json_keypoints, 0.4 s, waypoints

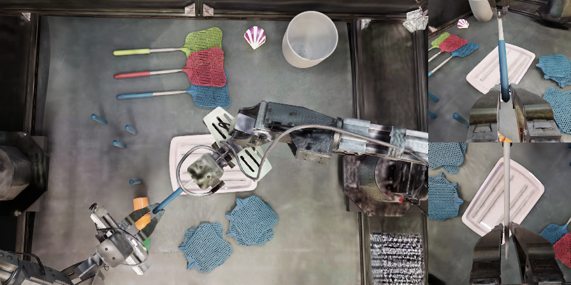R 41 -54 166, -18 21 -96, 77 64 0, 7. L -76 84 145, 58 -71 -41, -78 -63 -1, 11. Camera 0 -9 854, 10 -4 -99, 1 -100 4
{"right": {"points": [61.9, -79.8, 280.8, 30.2, -62.7, 165.5, 51.0, -45.3, 165.6]}, "left": {"points": [-144.9, 169.2, 194.3, -87.9, 74.6, 144.7, -63.8, 94.2, 145.0]}}

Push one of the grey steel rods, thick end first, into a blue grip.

{"right": {"points": [62.1, -79.8, 280.8, 33.1, -60.4, 165.5, 48.4, -47.6, 165.6]}, "left": {"points": [-138.0, 160.4, 226.5, -84.4, 78.0, 156.8, -68.9, 90.7, 156.7]}}
